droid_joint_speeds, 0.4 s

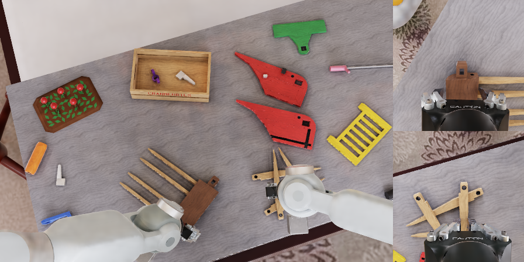R joints 13 22 -65 119 -38 20 -67, 408 -267 107, 25 -5 -97, 19 98 0, 15. L joints -54 -71 104 -112 48 -27 28, 388 -5 106, 17 -20 -97, 78 63 0, 74. Camera 164 15 1458, 32 -8 -95, -25 -97 0

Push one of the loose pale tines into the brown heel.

[0.10, -0.04, 0.06, 0.06, 0.15, 0.05, -0.11, 1.00, 0.00, 0.00, 0.00, 0.00, 0.00, 0.00, 0.00, 0.26]
